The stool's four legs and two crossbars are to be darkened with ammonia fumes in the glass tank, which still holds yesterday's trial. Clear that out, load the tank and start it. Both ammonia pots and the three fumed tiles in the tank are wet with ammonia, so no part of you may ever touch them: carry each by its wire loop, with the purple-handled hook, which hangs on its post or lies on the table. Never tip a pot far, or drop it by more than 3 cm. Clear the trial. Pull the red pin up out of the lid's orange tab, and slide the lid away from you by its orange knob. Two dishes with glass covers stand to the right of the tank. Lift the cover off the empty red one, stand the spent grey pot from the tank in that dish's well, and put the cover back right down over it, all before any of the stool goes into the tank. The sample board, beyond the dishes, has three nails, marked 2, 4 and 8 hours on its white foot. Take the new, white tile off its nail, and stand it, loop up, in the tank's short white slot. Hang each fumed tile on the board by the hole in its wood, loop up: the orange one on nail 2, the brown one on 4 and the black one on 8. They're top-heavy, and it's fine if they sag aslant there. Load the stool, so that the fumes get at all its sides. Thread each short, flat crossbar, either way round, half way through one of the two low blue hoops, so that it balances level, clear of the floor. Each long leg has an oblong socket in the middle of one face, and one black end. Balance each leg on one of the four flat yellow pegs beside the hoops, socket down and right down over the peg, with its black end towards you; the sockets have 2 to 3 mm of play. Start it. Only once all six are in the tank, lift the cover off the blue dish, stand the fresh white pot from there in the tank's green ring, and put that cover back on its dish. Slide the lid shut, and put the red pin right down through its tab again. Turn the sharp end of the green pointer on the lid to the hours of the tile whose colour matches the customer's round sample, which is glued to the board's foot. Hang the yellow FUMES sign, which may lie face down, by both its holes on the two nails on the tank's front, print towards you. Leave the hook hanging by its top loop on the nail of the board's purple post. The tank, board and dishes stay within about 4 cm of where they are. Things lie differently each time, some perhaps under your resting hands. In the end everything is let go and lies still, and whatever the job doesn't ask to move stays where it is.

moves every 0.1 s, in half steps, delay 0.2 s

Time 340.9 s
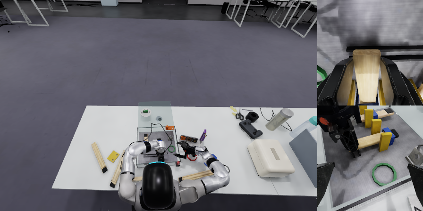C549 R535737351416546529533501594079e583693297 L509757348499599510400499494028e471692326

L501498514
L501498514
L501498514
L501498514
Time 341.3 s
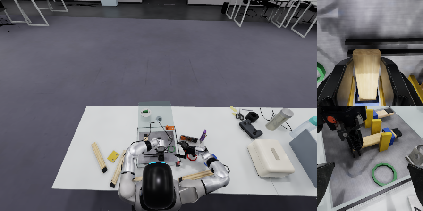C549 R535737351416546529533501594079e583693297 L509757350499599510400499493028e473693326

L501498514
L500498513
L500500513
L500500516
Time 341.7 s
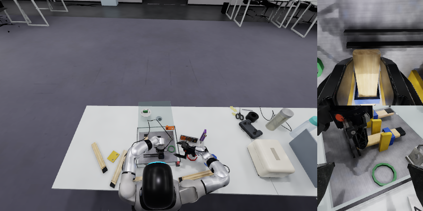C549 R535737351416546529533500594079e583693297 L509756353499599510400499493028e475693325

L500500513
L497500516
L497500516
L497500516
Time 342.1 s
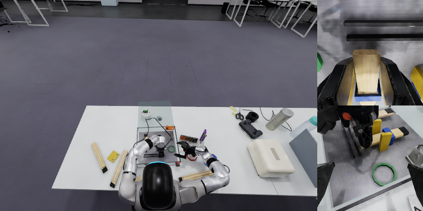C549 R535737351416546529533500594079e583693297 L509756355499600510400500493028e477694325

L495500512
L495502509
L495502506
L496502505
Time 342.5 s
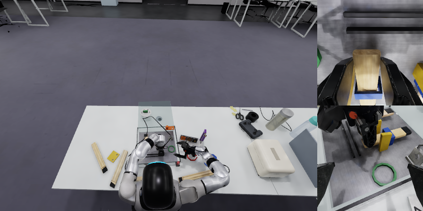C549 R535737351416546529533500594079e583693297 L509756357500600509400500493028e480695324

L497500503
hold
hold
hold
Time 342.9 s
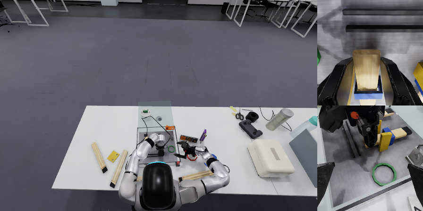C549 R535737351416546529533500594079e583693297 L509757358500600509400501493028e481696324

hold
hold
hold
hold
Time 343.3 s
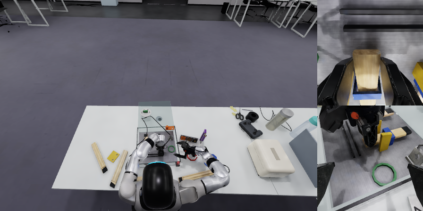C549 R535737351416546529533500594079e583693297 L509757358499600510400500493028e481696324

L500498500500500500515
L500498500500500500515
L500498500500500500512
hold
hold
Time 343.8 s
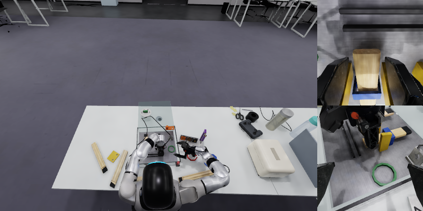C549 R535737351416546529533500594079e583693297 L509757358499600510400500493041e481696324

hold
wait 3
L500490500
L501480498
L501472496
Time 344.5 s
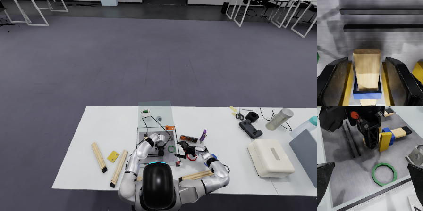C549 R535737351416546529533500594079e583693297 L509756358499600510400500493042e481695324

L504472493
L505466491
L506460492
L506456492
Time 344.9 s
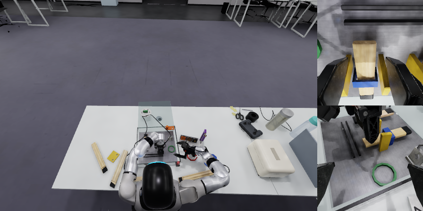C549 R535737351416546529533500594079e583693297 L508752358498599510400499493042e478692325

L506456492
L506472492
L507488495
L505498497
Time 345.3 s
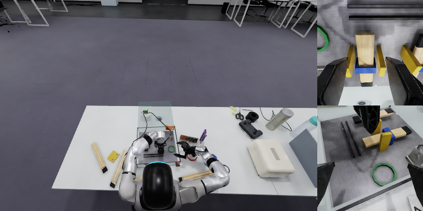C549 R535737351416546529533500594079e583693297 L508744357498599510400499493042e476688325

L503498500
L503498500
L503498500
hold
hold
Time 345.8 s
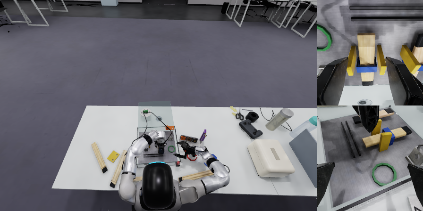C549 R535737351416546529533500594079e583693297 L509743357499600510400499493042e476687325

hold
hold
R508500494498496490480 L472492505497494495500
R516500487497494482480 L446484511493488489500
